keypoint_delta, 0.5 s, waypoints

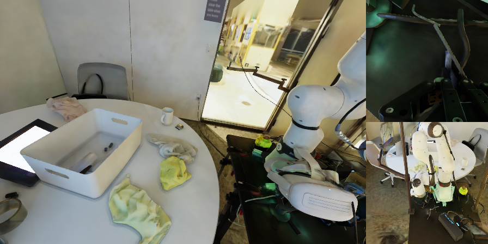R 616 515 270, -29 94 20, 84 16 51, 8. Camera 594, 7 53 85, 99 -14 0

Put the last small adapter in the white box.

R504352524487493501475496486
